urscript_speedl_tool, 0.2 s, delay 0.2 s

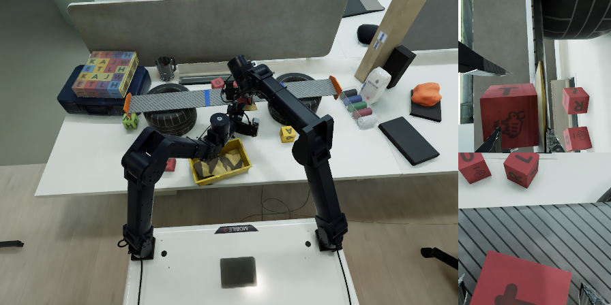R 46 674 705, 0 78 62, 100 -2 2, 76. L 31 695 648, 47 12 87, -6 99 -10, 31. Camera 858, -2 84 55, 100 3 0

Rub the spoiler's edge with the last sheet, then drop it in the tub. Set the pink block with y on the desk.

speedl(in_tool([0.000, 0.000, 0.000, 0.00, 0.00, 0.00]), a=5) # right
rq_move(34) # right
speedl(in_tool([0.000, 0.000, 0.004, 0.00, 0.00, 0.00]), a=5) # left
rq_move(162) # left
